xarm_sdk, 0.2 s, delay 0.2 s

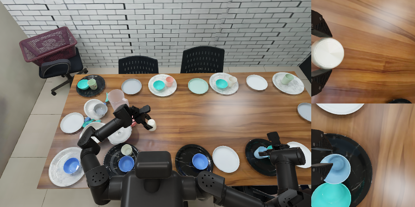R 235 -744 131, 27 -6 -96, 13 -99 10, 27. L 490 23 96, 7 -50 -87, -99 -14 0, 66. Camera -89 -24 1273, 55 0 -84, -1 -100 -1
right.set_servo_cartesian([234.5, -744.1, 131.2, 174.2, -15.1, 9.1])
right.set_gripper_position(212)
left.set_servo_cartesian([490.2, 23.0, 95.7, 179.8, -30.0, -81.9])
left.set_gripper_position(523)

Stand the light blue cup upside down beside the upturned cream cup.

right.set_servo_cartesian([238.4, -741.8, 121.7, 174.2, -15.1, 9.1])
right.set_gripper_position(221)
left.set_servo_cartesian([490.4, 23.5, 88.4, 179.8, -29.9, -81.9])
left.set_gripper_position(355)
